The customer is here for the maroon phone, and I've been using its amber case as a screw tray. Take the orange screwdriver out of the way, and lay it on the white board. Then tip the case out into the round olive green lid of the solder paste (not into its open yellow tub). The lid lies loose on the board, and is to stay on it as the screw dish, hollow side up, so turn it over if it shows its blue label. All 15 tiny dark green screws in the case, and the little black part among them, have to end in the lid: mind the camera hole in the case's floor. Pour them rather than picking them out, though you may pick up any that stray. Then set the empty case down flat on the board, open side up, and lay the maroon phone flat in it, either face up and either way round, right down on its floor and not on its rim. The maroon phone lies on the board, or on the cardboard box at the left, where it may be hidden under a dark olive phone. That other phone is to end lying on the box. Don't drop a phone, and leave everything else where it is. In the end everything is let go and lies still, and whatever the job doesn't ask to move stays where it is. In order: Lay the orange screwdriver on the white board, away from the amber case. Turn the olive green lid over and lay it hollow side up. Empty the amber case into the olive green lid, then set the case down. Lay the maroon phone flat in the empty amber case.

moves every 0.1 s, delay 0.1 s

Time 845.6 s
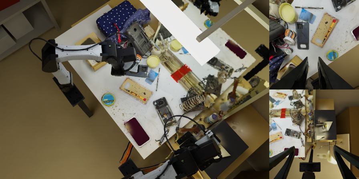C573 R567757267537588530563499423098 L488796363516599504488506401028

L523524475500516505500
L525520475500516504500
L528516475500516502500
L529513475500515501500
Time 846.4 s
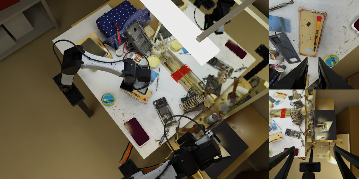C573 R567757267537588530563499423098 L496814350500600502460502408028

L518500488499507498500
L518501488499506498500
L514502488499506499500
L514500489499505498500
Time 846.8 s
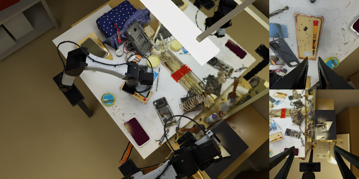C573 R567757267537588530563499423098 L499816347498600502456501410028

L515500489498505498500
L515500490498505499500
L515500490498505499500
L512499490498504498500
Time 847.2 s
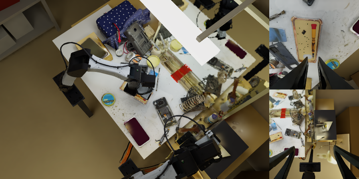C573 R567757267537588530563499423098 L501817346497600502453501412028

L510497491498503498500
L509495492498502498500
L509496493498502498500
L509496493498502497500
L509496493498502498500
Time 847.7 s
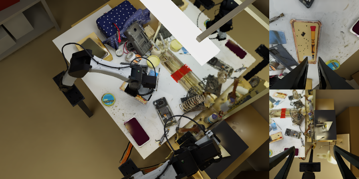C573 R567757267537588530563499423098 L502818345497600502451501413028

L506496494
L505497496
L501499498
hold
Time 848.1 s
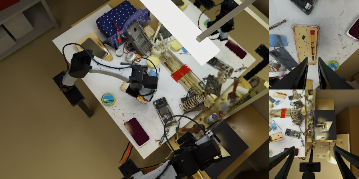C573 R567757267537588530563499423098 L504817344499600501450500413028

hold
hold
L505511499500499500489
L509520499500499500489
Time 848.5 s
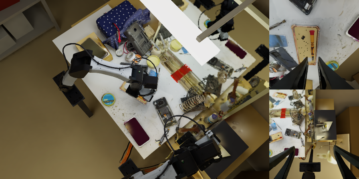C573 R567757267537588530563499423098 L504817343499600500450500414025

L510524499500498500495
L508519499
L504515499
L502513499
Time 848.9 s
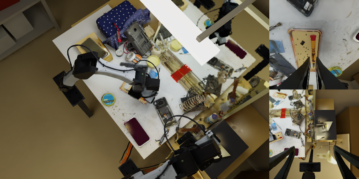C573 R567757267537588530563499423098 L506824343498600500450499414018

L499514500
L495514501
L492515501501498502500
L490517501501498503500
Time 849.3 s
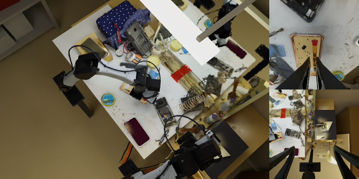C573 R567757267537588530563499423098 L509825343502600500450501414018

L490517502501498503500
L490517502501498504500
L490516502501498503500
L491513502501498503500
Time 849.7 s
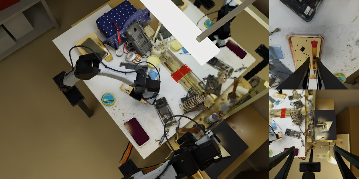C573 R567757267537588530563499423098 L509828342501600500449501414018

L490511502501498503500
L491509502501498503500
L491509502501498503500
L491509502501498503500
L491509502501498503500
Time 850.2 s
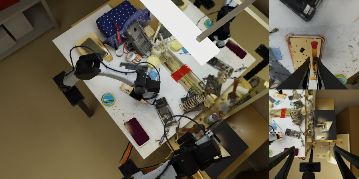C573 R567757267537588530563499423098 L509829342501600500449500414018

L492507502501498502500
L496504502
L498501502
hold
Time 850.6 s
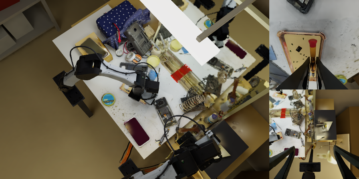C573 R567757267537588530563499423098 L506831343498600500451499413018

hold
hold
hold
hold
L501499500500500500490
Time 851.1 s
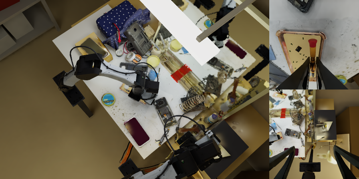C573 R567757267537588530563499423098 L506831343498600500451499413018

L501499500500500500490
hold
hold
hold
L501488501499500496490
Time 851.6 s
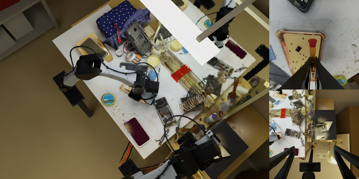C573 R567757267537588530563499423098 L506831343498600500451499413012

L502477502499500493490
L504464502499500489490
L509452502498500486490
L496454507499497489490
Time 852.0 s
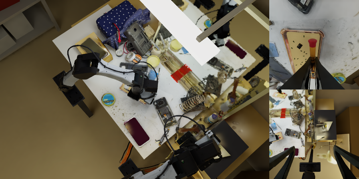C573 R567757267537588530563499423098 L506827343502600500451501413012

L481463513499495494490
L477476513500495499490
L472485518500492501490
L468490520500490501490
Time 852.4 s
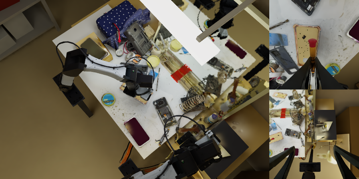C573 R567757267537588530563499423098 L502817344508600499453503412012

L462490522499489501490
L463492523499489500490
L463497522499489501490
L462503521500490502490
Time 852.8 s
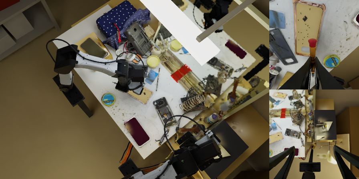C573 R567757267537588530563499423098 L489817351504600500462502407012

L463505521500490501490
L463505521500489500490
L465504521500489500490
L471509517500491500490
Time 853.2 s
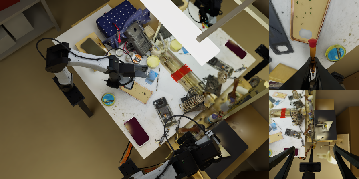C573 R567757267537588530563499423098 L476820357499600500472500404012

L478514514500493499490
L483515510500495500490
L485512509500496500490
L490508507500497499490
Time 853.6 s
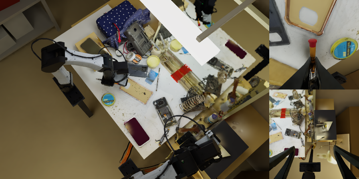C573 R567757267537588530563499423098 L468825361498600500479499402012

L494507506
L498506504
L499506504
L498507503
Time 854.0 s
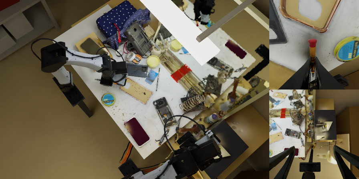C573 R567757267537588530563499423098 L467828362498600500481499402012

L497508503
L496509503
L496508503
L496506503
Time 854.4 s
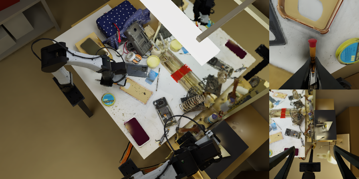C573 R567757267537588530563499423098 L467830362500600500481500402012

L497504503
L497503503
L497503503
L498502502
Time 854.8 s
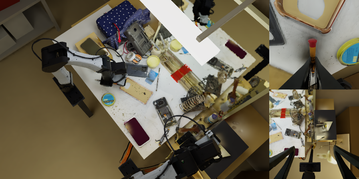C573 R567757267537588530563499423098 L466831362499600500482500402012

hold
hold
hold
hold
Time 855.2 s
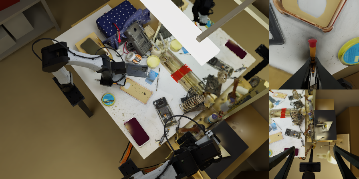C573 R567757267537588530563499423098 L466832363499600500481500402012

L500499500500500500540
L500497500500499500540
L500489500501499497540
L500481500501499494540
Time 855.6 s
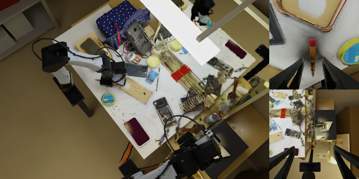C573 R567757267537588530563499423098 L466832363499600500481500402055

L502469500501499493539
L502461500501499495519
L506469492501496491500
L515476484501493483500
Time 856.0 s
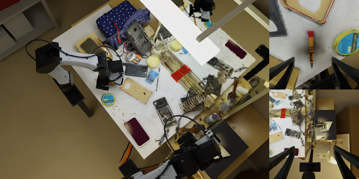C573 R567757267537588530563499423098 L463825362499600500482500402098

L514482473500490479500
L505489464499487481500
L500493462498484481500
L500493465497482481500
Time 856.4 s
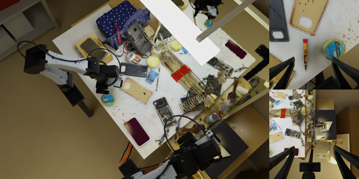C573 R567757267537588530563499423098 L467820353521598501486504401098

L500494478498484487500
L501495484498484489500
L502496485499486489500
L501495484499487488500
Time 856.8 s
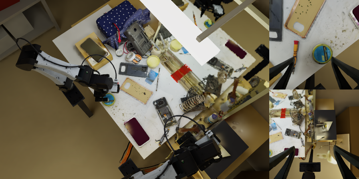C573 R567757267537588530563499423098 L467820344535593502497503400098

L501494487499488489500
L501494494499490492500
L501494496500491493500
L502494495500492493500
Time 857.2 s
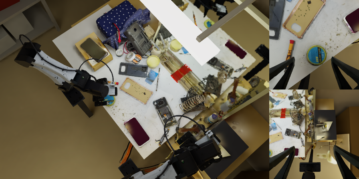C573 R567757267537588530563499423098 L467819340543590504505502400098

L502495492499493493500
L502495493499493492500
L501495493499494492500
L501495494500494493500
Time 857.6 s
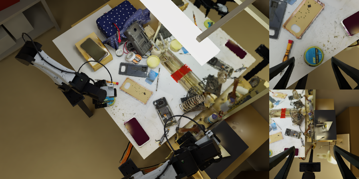C573 R567757267537588530563499423098 L467819337547588506509502400098

L502494497500495495500
L502495499500496496500
L502495500500497497500
L501496499500498497500
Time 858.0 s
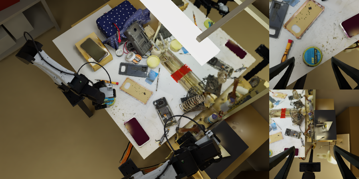C573 R567757267537588530563499423098 L467819336550586507512502401098

L501496498499498497500
L501496498
L501496499
L501497500
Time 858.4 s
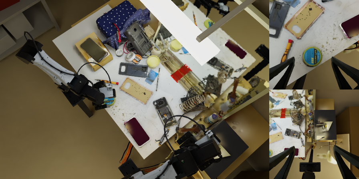C573 R567757267537588530563499423098 L467818336551586508513501401098

hold
hold
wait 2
L499511502
L498520504
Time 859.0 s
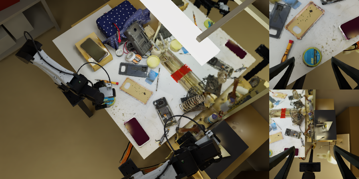C573 R567757267537588530563499423098 L468818336553585508514500401098

L495525507501500502500
L495523508502499503500
L496516506502500503500
L498513505502500503500
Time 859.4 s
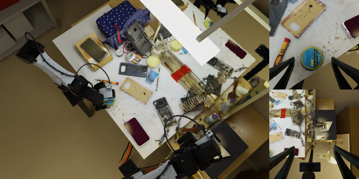C573 R567757267537588530563499423098 L467824336553584507514499401098

L499512504
L499513504
L498513504
L498512504
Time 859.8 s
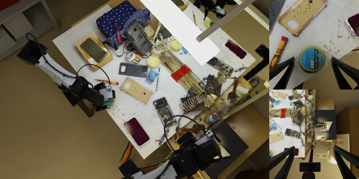C573 R567757267537588530563499423098 L467827336553584507514500401098

L498512504
L498511503
L498508503
L498506503
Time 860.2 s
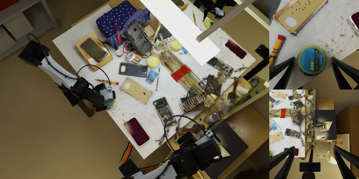C573 R567757267537588530563499423098 L467830337553585507514500401098

L499504503
L499504503
L499503503
L499503503
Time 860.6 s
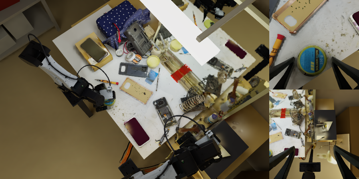C573 R567757267537588530563499423098 L467831337553585508514500401098

L499502503
L500502502
L500501502
hold
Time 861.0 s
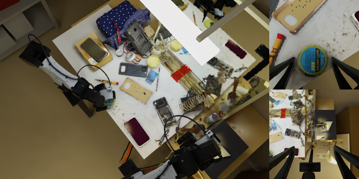C573 R567757267537588530563499423098 L467831337552585508514501401098

hold
hold
hold
L500500499499501500494
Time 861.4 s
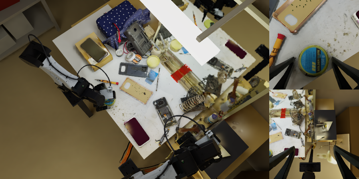C573 R567757267537588530563499423098 L467831337552585509514502401098

L500500499499501500494
L500500499499501500488
L500499498499500500488
L500499498499500500488
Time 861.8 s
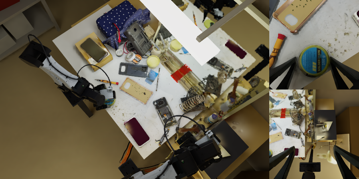C573 R567757267537588530563499423098 L466831338551585509514502401085

L500499498499500500488
L500499498499500500488
L500499499499500499488
L500499499499500499494
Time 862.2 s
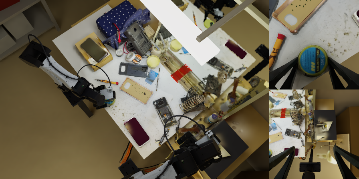C573 R567757267537588530563499423098 L466831338551585508514502401076

L500500499500500500494
L500491500499500498494
L500482500497500495504
L502469499497500495500
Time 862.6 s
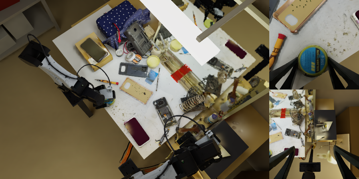C573 R567757267537588530563499423098 L466830338552585508514501401076

L503463498498500496500
L512467497494497500500
L523471494488493500500
L525479497483490504500
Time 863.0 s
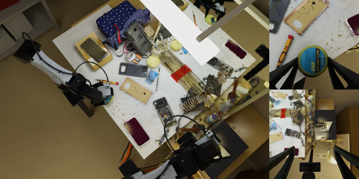C573 R567757267537588530563499423098 L465822339552585506516498401076

L523485497481490508500
L524484495478489509500
L526483493477489508500
L526482493476489508500
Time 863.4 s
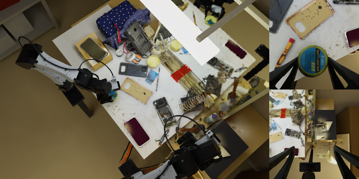C573 R567757267537588530563499423098 L471820341543590499530484406076

L526482493476489508500
L526482493476489508500
L527482493476488508500
R494505509504501503500 L527482494476488508500
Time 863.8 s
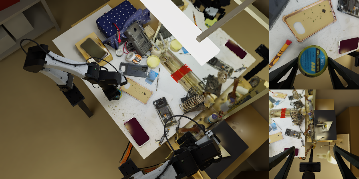C573 R567757267537588530563499423098 L478817342533593485546470416076

R488510518509502506500 L527482495476487508500
R480517528514502510500 L527482495477488508500
R474519533517503512500 L526483496478488507500
R476514528515503511500 L522485496483491504500
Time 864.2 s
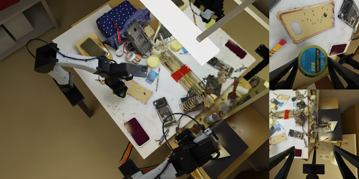C573 R565760272534587536563508422098 L484814342525592469561460432076

R475514529516504512500 L521485496483491505500
R474515531518505513500 L522484497483490506500
R475514527515504512500 L522486499485491505500
R474515527515504514500 L522486499484491505500
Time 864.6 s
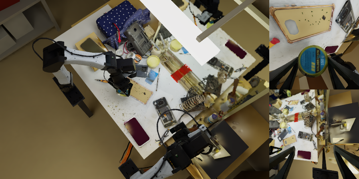C573 R559766282528583548559525423098 L488812342521588458571456445076

R474516530517504514500 L523485499483490506500
R475515525514504513500 L522486499485491505500
R473516526514504515500 L522486499484490505500
R473516529516504515500 L522486500483489506500
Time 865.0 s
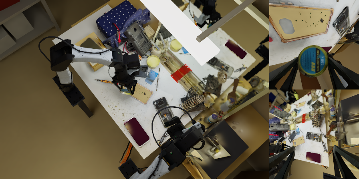C573 R553770291522577560554542427098 L493810342519583448579455458076

R475515524514503514500 L520487500484490506500
R474517523513504516500 L521487500483490506500
R474517527515504515500 L523485500482490507500
R475516522512503514500 L521486501485491506500
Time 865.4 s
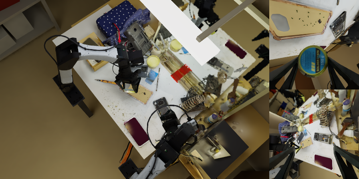C573 R547775301517567572548558434098 L497808343518576438586457472076

R474519521512504516500 L522487501484490506500
R475518525514504516500 L522486501483489506500
R476517521511503515500 L521487501484490506500
R475521520510503517500 L520487501483490507500
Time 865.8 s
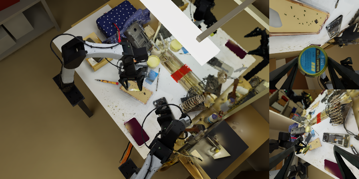C573 R540780310512556582541572444098 L502806343519569430591461486076

R476520524512504516500 L522486502482489508500
R479521519509504515500 L521487502484490506500
R480527520508505516500 L521486502483489507500
R481527524510506516500 L522485502482489508500
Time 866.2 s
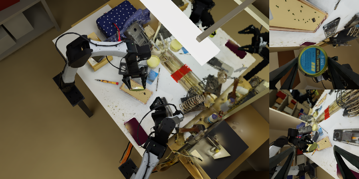C573 R533783319507542590532585458098 L507804344521560423594467500076

R483527519506505514500 L520486503483490507500
R485529515504505515500 L519488503483490507500
R488523515506506512500 L518488502484491507500
R488522515505505512500 L518488502485492507500
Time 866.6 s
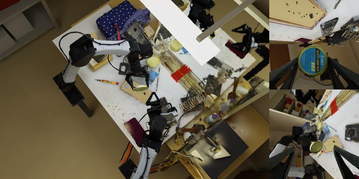C573 R527787327504530595522593470098 L511802344524551418596476513076

R491524511503505511500 L517488503487493505500
R496518505501504508500 L514490503490494503500
R496516504500504506500 L513491504491495502500
R495513505501503505500 L512492503492495503500
